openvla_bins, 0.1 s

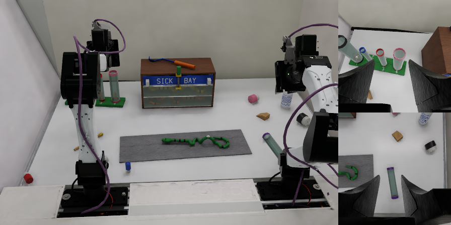R 387 -78 1180, -5 5 100, 100 -3 5, 39. L -252 -208 1371, -11 -32 94, 99 -7 10, 62. Camera 822, 0 -84 -55

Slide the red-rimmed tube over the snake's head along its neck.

128 128 128 128 128 128 106 120 131 132 126 128 127 167
